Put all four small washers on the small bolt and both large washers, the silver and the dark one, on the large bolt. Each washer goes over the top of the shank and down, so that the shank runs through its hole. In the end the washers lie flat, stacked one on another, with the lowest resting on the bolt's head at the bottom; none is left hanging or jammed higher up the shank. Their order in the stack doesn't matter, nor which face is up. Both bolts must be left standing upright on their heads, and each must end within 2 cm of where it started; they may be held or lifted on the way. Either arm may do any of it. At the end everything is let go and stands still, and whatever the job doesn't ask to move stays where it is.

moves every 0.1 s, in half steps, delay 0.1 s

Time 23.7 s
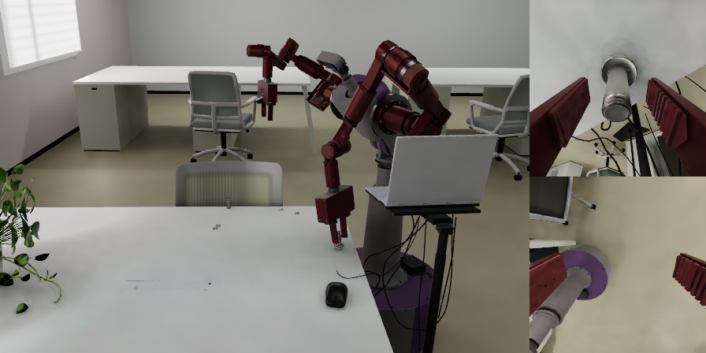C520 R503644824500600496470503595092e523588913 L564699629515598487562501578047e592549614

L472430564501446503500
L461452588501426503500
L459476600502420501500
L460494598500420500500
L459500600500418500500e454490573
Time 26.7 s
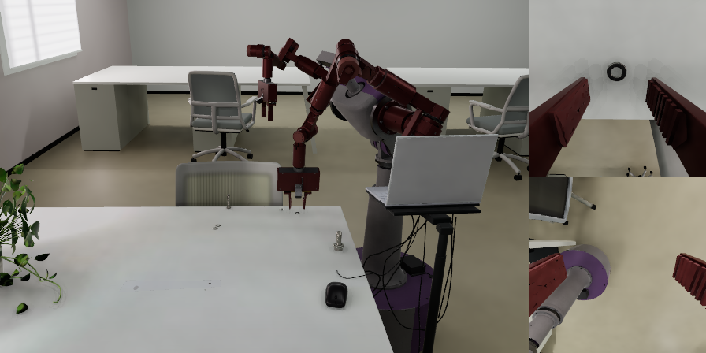C520 R503644824500600496470503595092e523588913 L532708705499599515400500498041e566554663

L503518499
L503518499e487516489
L500514500e488514487
L500512500
L500508500
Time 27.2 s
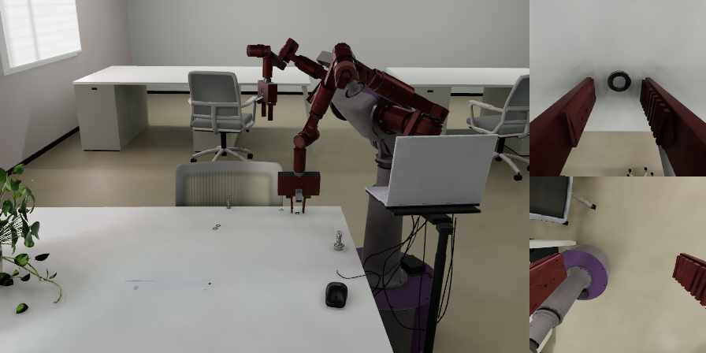C520 R503644824500600496470503595092e523588913 L533712704500599515400500499038e564556662

L500506500
hold
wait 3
L500502500500500500473
L500502500500500500473
L497502501500498500490
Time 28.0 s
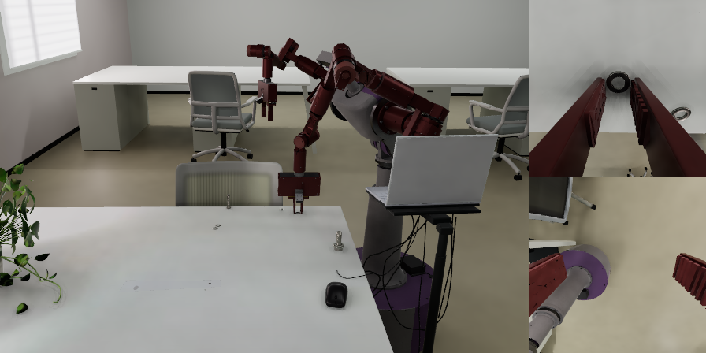C520 R503644824500600496470503595092e523588913 L533712704500599515400500499018e563557662

L500494500500500500493
L497494501500498500493
L500494500500500500493
L500486500e508492490
L500476500e512486485
L489442500502498501490
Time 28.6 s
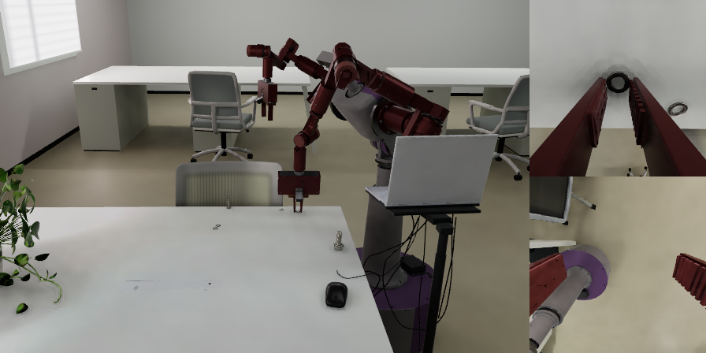C520 R503644824500600496470503595092e523588913 L533709705500599515400500499018e565555660

L480414501504496501490
L441414504508490501490
L409426505513486500490
L389454506516484502490
L382478508518482502490
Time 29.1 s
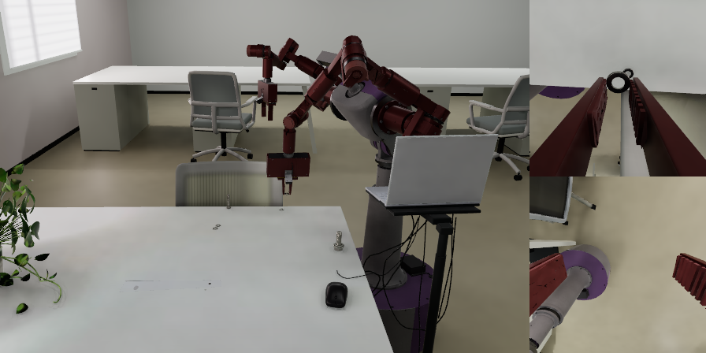C520 R503644824500600496470503595092e523588913 L515690706497597524401499490018e568554648

L382494508518482502490
L378500508518482502490
L382504508518482502490
L380504509518482504490
L390502509516482504490
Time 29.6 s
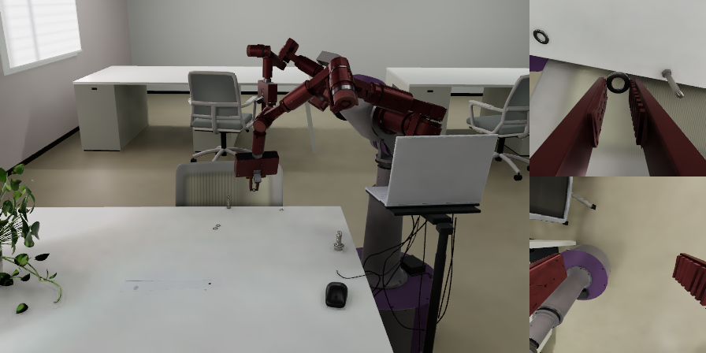C520 R503644824500600496470503595092e523588913 L482688708488592538404499473018e558569641

L399502508516484504490e466572488
L428504505511490504490e474558488
L454506502506492502490
L475504504
L490504503
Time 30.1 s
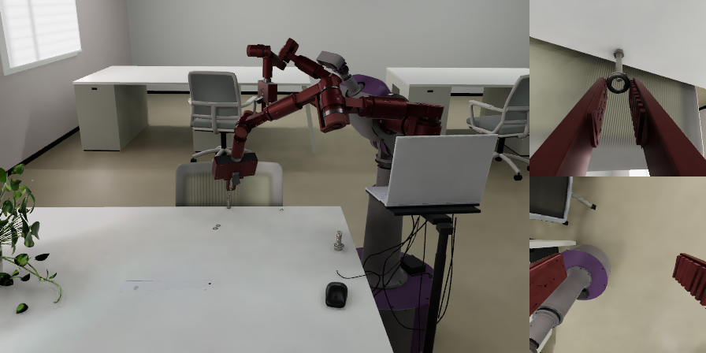C520 R503644824500600496470503595092e523588913 L464689709482588545407499464018e552581640

L495506507
L496510511
L497510509
L497510508
L497506503
